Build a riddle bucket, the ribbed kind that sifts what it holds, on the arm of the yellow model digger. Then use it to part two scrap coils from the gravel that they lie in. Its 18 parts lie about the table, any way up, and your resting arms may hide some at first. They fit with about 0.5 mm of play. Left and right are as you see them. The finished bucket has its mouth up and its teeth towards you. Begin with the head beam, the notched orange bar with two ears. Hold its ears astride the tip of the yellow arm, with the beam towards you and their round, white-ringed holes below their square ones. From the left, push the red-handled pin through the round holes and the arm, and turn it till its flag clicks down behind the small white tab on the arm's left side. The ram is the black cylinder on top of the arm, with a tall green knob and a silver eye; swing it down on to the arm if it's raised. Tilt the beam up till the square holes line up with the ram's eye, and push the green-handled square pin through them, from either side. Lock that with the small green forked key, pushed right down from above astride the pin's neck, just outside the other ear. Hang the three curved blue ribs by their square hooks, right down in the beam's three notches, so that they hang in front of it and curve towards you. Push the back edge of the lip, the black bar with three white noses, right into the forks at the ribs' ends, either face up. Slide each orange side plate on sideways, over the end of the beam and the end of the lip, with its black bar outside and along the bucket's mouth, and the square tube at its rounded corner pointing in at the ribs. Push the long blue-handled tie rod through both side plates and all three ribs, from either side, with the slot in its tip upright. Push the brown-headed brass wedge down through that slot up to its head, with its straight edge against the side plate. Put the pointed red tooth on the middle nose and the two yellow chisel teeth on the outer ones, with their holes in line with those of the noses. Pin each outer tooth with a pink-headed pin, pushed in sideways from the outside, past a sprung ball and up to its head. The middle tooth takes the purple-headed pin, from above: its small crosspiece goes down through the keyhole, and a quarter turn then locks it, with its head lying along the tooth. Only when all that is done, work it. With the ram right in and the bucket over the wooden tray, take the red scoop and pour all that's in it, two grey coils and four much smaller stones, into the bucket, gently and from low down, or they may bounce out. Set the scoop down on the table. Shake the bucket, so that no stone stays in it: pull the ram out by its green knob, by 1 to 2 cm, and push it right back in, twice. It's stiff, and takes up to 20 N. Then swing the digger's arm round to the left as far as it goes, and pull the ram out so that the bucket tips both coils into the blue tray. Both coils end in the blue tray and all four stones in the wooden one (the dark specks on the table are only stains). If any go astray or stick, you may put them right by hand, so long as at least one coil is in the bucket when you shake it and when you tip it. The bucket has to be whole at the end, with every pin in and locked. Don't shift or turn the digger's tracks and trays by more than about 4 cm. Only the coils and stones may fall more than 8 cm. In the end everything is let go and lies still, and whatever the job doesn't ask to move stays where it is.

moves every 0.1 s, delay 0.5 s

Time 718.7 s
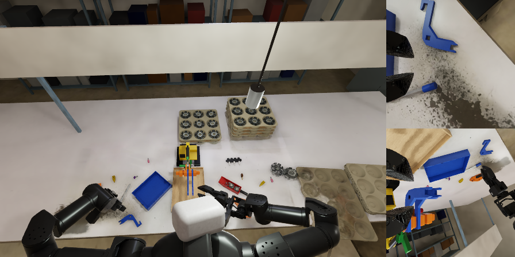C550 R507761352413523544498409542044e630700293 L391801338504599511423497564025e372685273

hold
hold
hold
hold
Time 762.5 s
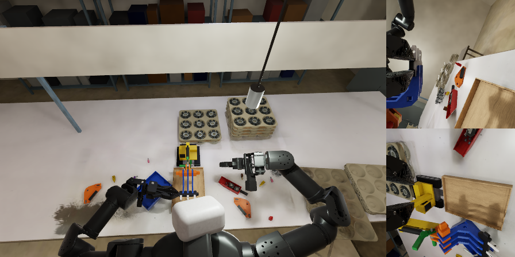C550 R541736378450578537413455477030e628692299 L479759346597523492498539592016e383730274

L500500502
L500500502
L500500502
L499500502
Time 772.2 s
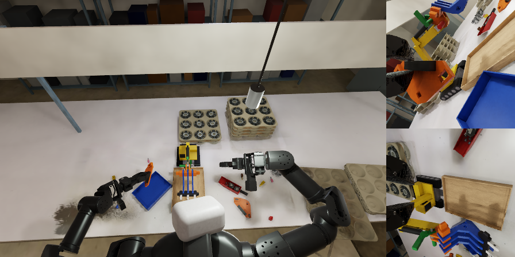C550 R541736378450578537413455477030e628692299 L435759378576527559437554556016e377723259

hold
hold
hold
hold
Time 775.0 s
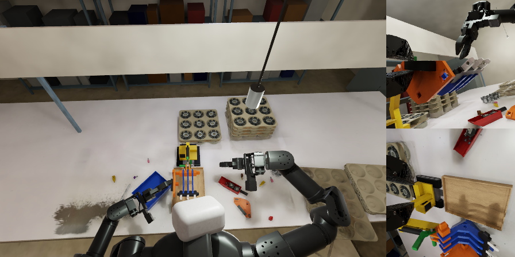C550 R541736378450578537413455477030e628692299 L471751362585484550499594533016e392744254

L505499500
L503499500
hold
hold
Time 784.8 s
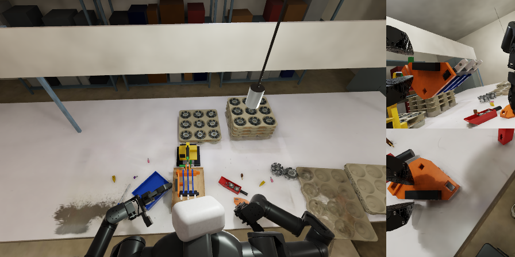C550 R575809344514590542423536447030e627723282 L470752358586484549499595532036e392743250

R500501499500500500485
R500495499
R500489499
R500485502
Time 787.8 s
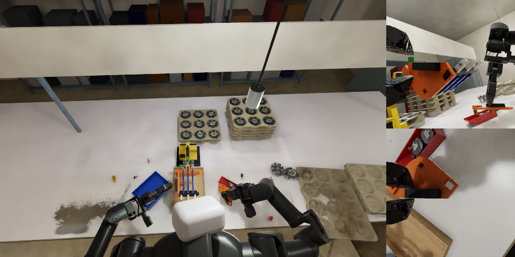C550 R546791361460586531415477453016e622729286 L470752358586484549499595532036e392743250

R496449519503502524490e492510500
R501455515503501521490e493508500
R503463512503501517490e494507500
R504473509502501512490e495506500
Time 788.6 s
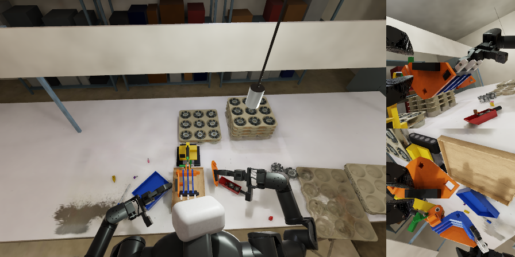C550 R533752378413536535451425455016e615738287 L470752358586484549499595532036e392743250

hold
hold
R486504489496497508490e493510495
R461512465489492525490e477529483
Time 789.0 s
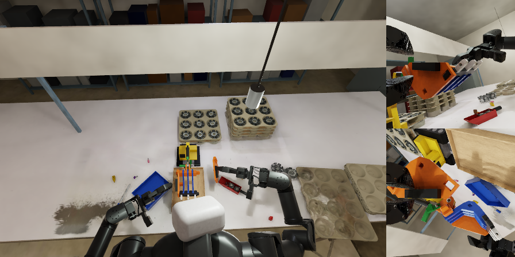C550 R534747380411528536457422454016e614739288 L470752358586484549499595532036e392743250

R446517446483489537490e463542471
R457516453485492531490e467534471
R481508478492497514490e484515484
R497502496498500503490
R500499500
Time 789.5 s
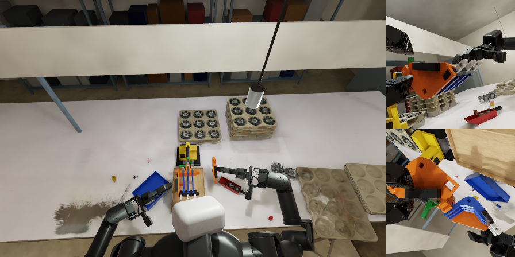C550 R530746377407520532467417455016e612741286 L470752358586484549499595532036e392743250

hold
hold
hold
R498500500
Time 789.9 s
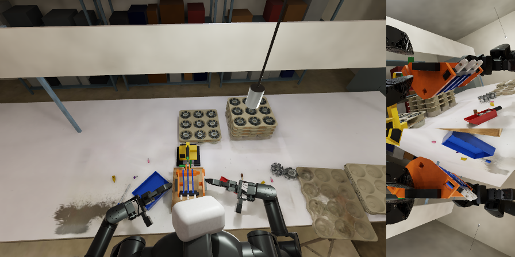C550 R517751363403494522499405468016e602752278 L470752358586484549499595532036e392743250

R496500500
R495501500
R495501499
R495501499e504497500
R494501499e504497500
R494502498
R494501498
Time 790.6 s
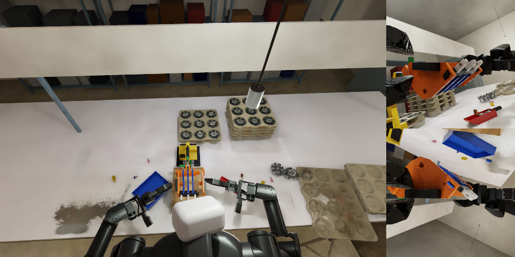C550 R517750363403493523499405468016e602752278 L470752358586484549499595532036e392743250

R496500499
R496500499
R496501500
R495500500
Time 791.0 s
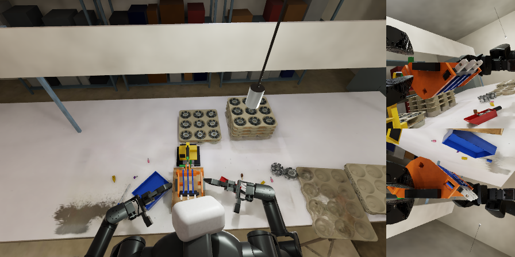C550 R515750363403493523499405468016e603752278 L470752358586484549499595532036e392743250

R494500500
R496499499
R498500499
hold
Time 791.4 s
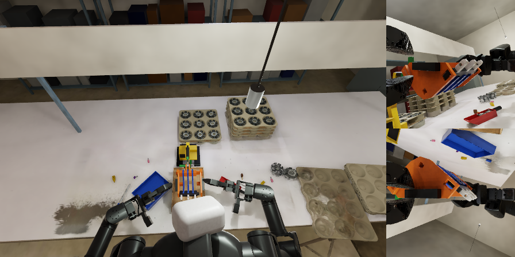C550 R514751363403493523499405468016e602752278 L470752358586484549499595532036e392743250

hold
hold
R497500500
R496500499499500499490
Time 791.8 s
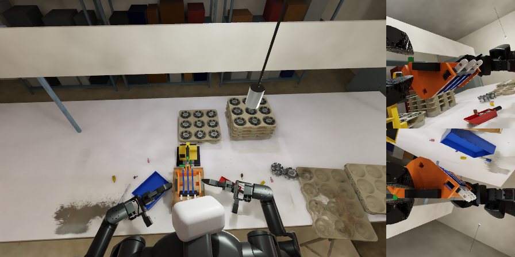C550 R513751363403493523499405468016e601753278 L470752358586484549499595532036e392743250

R495499499
R495499499
R496500499
R496500499
R495500499
R494500499
R495499499
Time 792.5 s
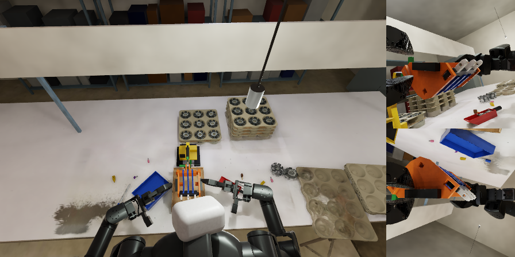C550 R511750362403494523498405469016e601753278 L470752358586484549499595532036e392743250

R496499499
R497499499
R498499499
R498499499
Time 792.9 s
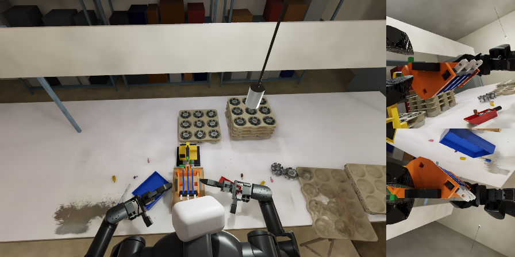C550 R510751362403494523498405469016e601753278 L470752358586484549499595532036e392743250

R498499499
R498499499
hold
hold
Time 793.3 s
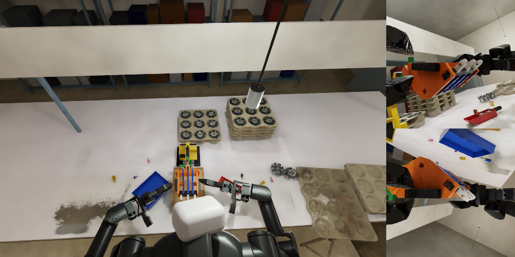C550 R509750362403495523498405469016e600754278 L470752358586484549499595532036e392743250

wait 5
L492510503500497504500e498497496
L469536511500490515500e493490488
L435563518500483530500e486479479
L403574518501480541500e481469475
L382566515504480547500e479462475
L377547510507483548500e480459479
L391524506508489544500e483461486
L417506505507494535500e487468492
L451497504505497521500e492480497
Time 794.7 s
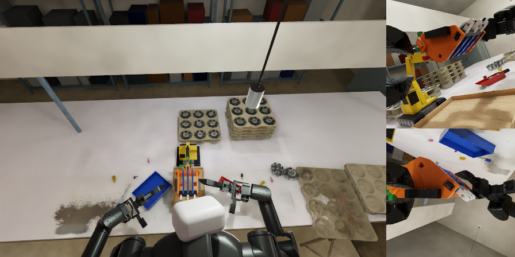C550 R509750362403495523498405469016e600754278 L452770363577509563466589529036e388737245

L481497501502499508500e497491499
L496500499
hold
hold
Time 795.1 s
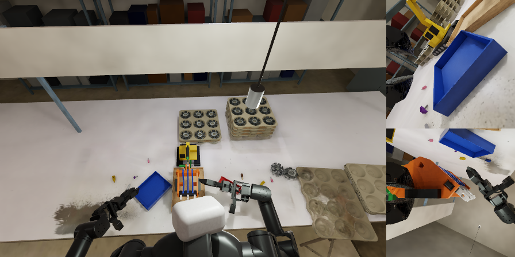C550 R509750362403495523498405469016e600754278 L407787366544543579415547523036e382723238

hold
L494507495499501504500e500498498
L478526479495502513500e499492494
L459544460491503522500e498485489
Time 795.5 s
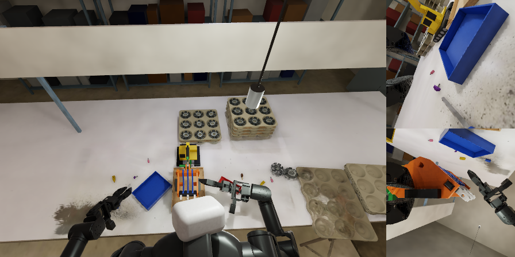C550 R509750362403495523498405469016e600754278 L399786367537546581409535522036e380719236

L448551448489505526500e498481487
L451544449489506524500e498481489
L466528463492504516500e499487493
L486510484497502507500e499494497
L497501497
L499500500
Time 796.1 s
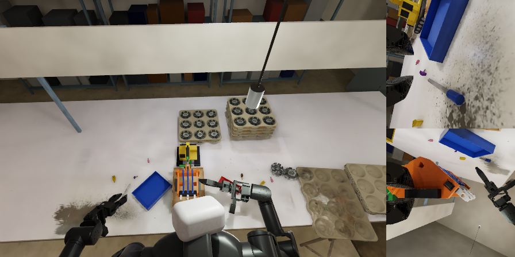C550 R509750362403495523498405469016e600754278 L388798356529560575404516524036e379715234

hold
hold
hold
hold
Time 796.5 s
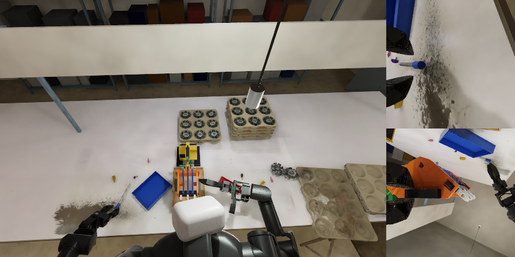C550 R509750362403495523498405469016e600754278 L377808344520571567404500529036e379711231

L502504504
L504508508
L505508509499500500500
L504508508499500500496
L503508508
L503507506
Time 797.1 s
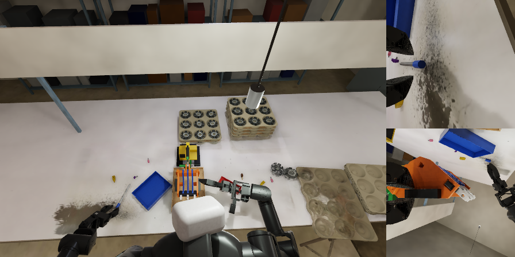C550 R509750362403495523498405469016e600754278 L377808344520571567404500529036e379711232

L502505505
L501504505
L501502503
hold
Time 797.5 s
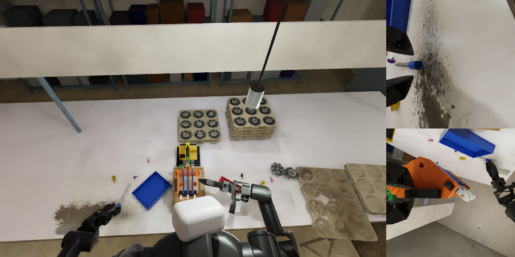C550 R509750362403495523498405469016e600754278 L378811347520572567404499529035e378712236

L500499501500500499468
L500499501500500499468
L500499501500500500477
L501500501500500500486
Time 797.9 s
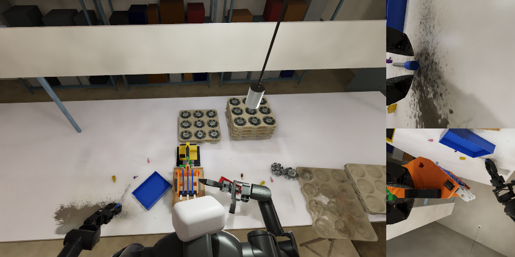C550 R509750362403495523498405469016e600754278 L379813349520572567404500529033e377713238

L501500501500500500486
L500500501500500500486
L500493500
L500487500
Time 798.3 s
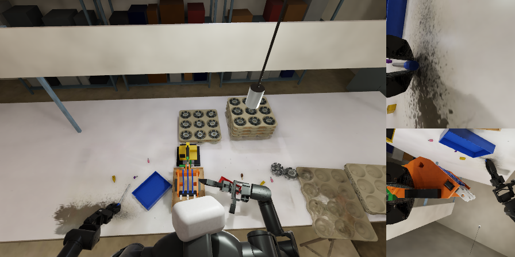C550 R509750362403495523498405469016e600754278 L379813349520572566404500529016e377713239

L500485501
L500485501
L500485500
L500483501
L500489501
L500495501
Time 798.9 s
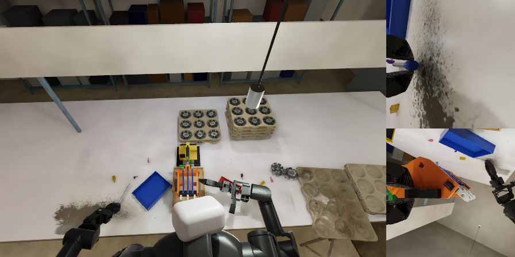C550 R509750362403495523498405469016e600754278 L379810349520572566404500529016e377712237

hold
hold
hold
hold
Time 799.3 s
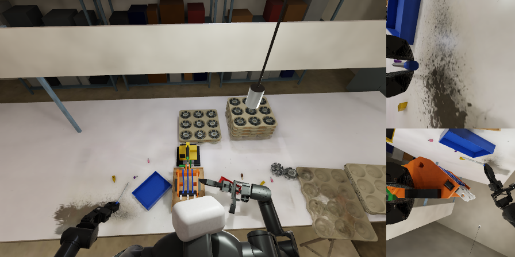C550 R509750362403495523498405469016e600754278 L379805349520572566404500529016e377710235

L508496506502502499490e499501502
L528486523506510499490e497502512
L555472542511521499490e493503527
L577458553515530500490e490500539
L589449547517537502490e490494547
L591444533517542505490e491485549
L582447514516543509490e492477547
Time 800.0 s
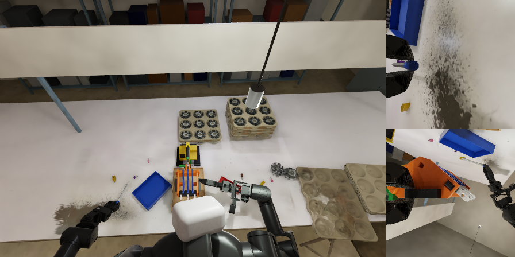C550 R509750362403495523498405469016e600754278 L381803351522571567405500532016e377710237

L565455497514541512490e495470541
L546466484511538513490e497466533
L526476479508531514490e499467525
L512486480505523512490e500475515
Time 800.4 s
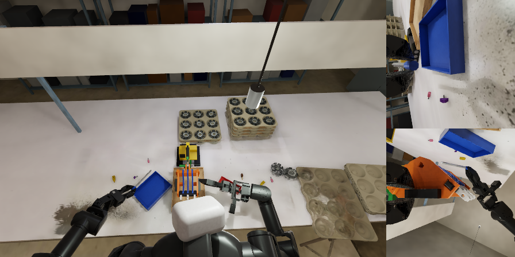C550 R509750362403495523498405469016e600754278 L412786369552557564428488569016e373709250

L505491488503513507490e500481509
L501495497501505503490e501482509
L501499499e501483509
Le501483508
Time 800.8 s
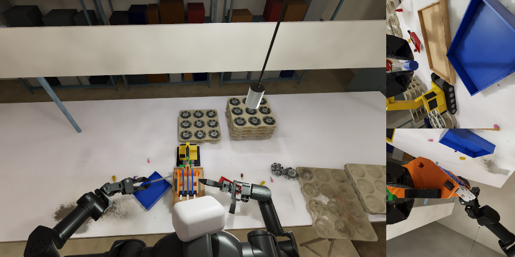C550 R509750362403495523498405469016e600754278 L435770367571559538479466592016e371698265

Le500483508
Le500483508
Le500483508
Le500483508
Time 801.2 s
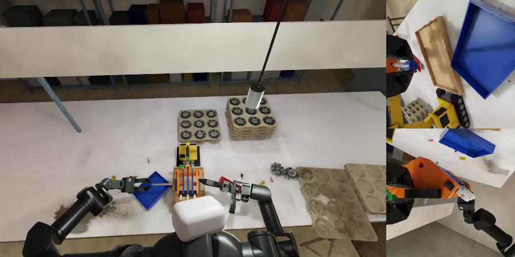C550 R509750362403495523498405469016e600754278 L438766362571564528498463593016e371696267

Le501483508
Le501483508
Le501483508
Le501483508
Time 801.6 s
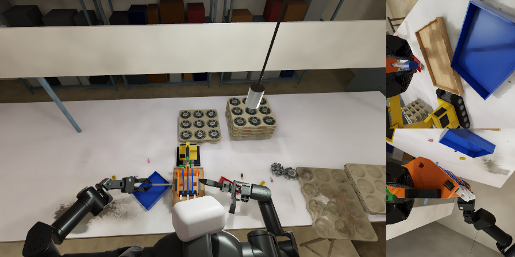C550 R509750362403495523498405469016e600754278 L438767362571564527498463593016e371696267

Le501483508
Le501483508
Le501483508
Le501483508
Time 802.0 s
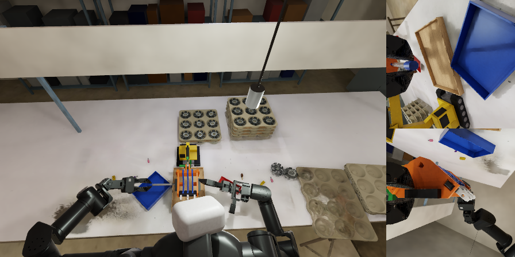C550 R509750362403495523498405469016e600754278 L438767362571564527498463593016e371696267

Le501483508
Le501483508
Le501483508
Le501484508
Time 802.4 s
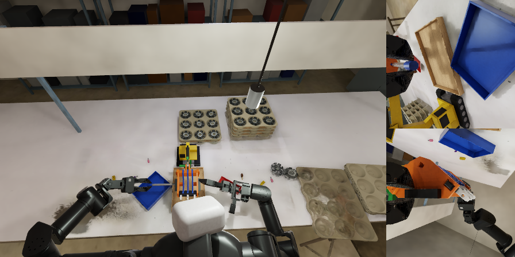C550 R509750362403495523498405469016e600754278 L438767362571564527498463593016e371696267

Le501484508
Le501484508
Le501484508
Le501484508
